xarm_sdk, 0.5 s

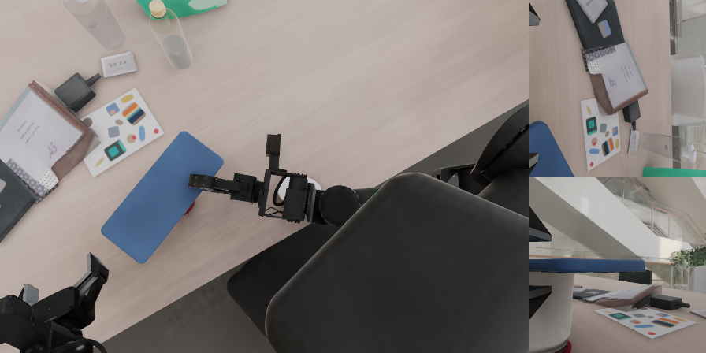R 335 62 119, 77 64 1, 3 -1 -100, 43. L 357 332 207, 79 -19 -58, -25 -97 -2, 106. Camera 158 31 833, 13 -11 -99, -66 -75 0
right.set_servo_cartesian([334.7, 62.5, 119.2, -89.2, -1.4, -50.4])
right.set_gripper_position(344)
left.set_servo_cartesian([357.2, 332.2, 207.2, -178.2, -54.8, -16.0])
left.set_gripper_position(849)

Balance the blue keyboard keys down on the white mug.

right.set_servo_cartesian([301.8, 35.2, 119.5, -89.2, -1.4, -50.4])
right.set_gripper_position(351)
left.set_gripper_position(850)
